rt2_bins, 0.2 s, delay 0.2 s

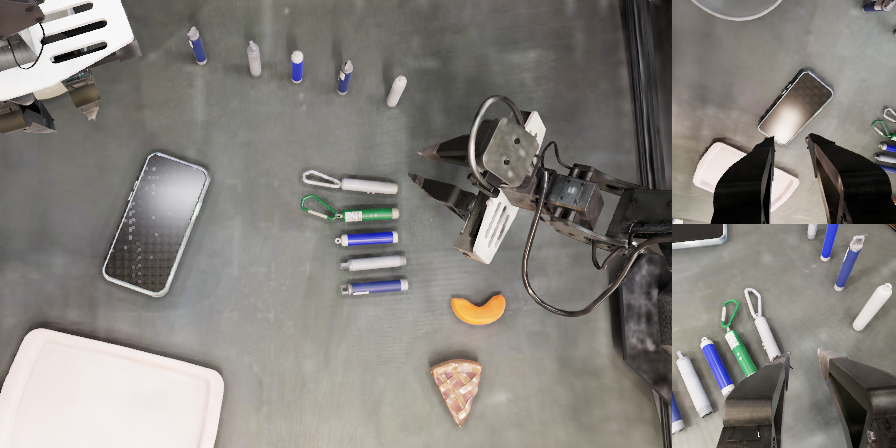R 164 -141 61, 35 72 -60, 91 -42 3, 19. L 167 184 200, 0 2 -100, 38 -93 -2, 25. Camera -3 1 701, 16 -7 -98, 0 -100 7

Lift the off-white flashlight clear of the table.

0 137 126 127 139 122 121 184 128 128 128 128 128 128 152
